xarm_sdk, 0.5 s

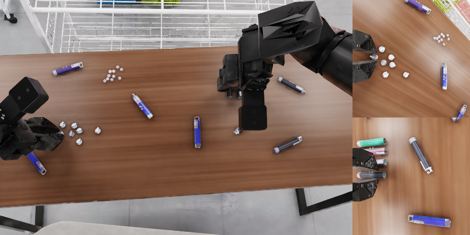R 512 -198 64, 17 0 -99, 3 100 0, 14. L 416 196 65, 26 -39 -88, -84 -55 0, 13. Camera 145 -10 901, 34 -6 -94, -6 -100 5
right.set_servo_cartesian([512.3, -198.1, 63.5, 179.8, 9.8, 178.2])
right.set_gripper_position(118)
left.set_servo_cartesian([416.2, 195.7, 65.2, -179.9, -28.2, -56.7])
left.set_gripper_position(117)

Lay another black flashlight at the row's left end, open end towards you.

right.set_servo_cartesian([512.4, -198.3, 63.4, 179.9, 9.8, 178.2])
right.set_gripper_position(159)
left.set_servo_cartesian([415.5, 194.7, 64.7, -179.8, -28.2, -56.7])
left.set_gripper_position(123)
